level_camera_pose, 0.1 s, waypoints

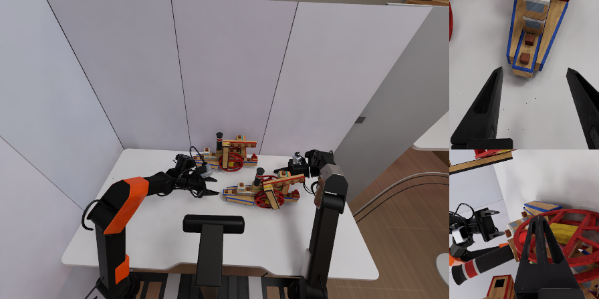R 269 699 539, -88 41 24, 35 91 -23, 0. L -13 689 441, 83 53 17, 21 -2 -98, 59. Camera 808, 3 72 70, 100 -4 0
R567675385412541524535591477000 L497672360583553517521498402059

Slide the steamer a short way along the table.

R567675385412541524536591478000 L509677363585552503506497400060
